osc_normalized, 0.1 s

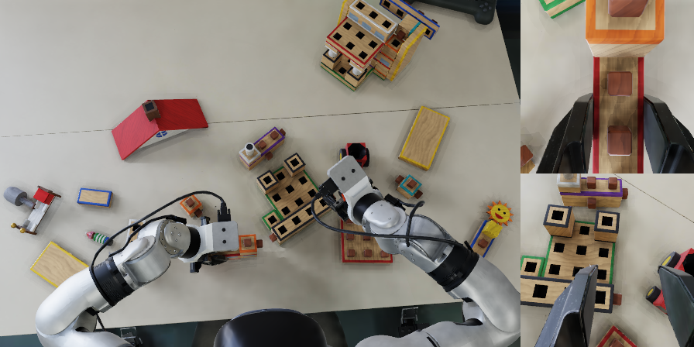R 318 -137 117, 66 35 -66, 55 -83 11, 44. L 226 69 39, 0 -51 -86, -100 -1 0, 31. Camera 69 12 950, 31 -2 -95, -8 -100 0

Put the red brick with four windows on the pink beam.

[0.000, 0.000, 0.000, 0.000, 0.000, 0.000, -0.05, -0.007, 0.005, 0.001, 0.000, 0.000, 0.000, -0.07]
